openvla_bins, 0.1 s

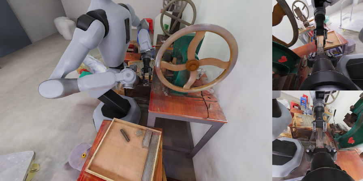R 76 -50 906, 44 7 90, 90 -8 -43, 40. L 85 -70 928, -1 98 -21, -90 8 43, 40. Camera 645, 0 -74 -68

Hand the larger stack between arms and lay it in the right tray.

128 128 128 128 128 127 0 128 128 128 128 128 128 0
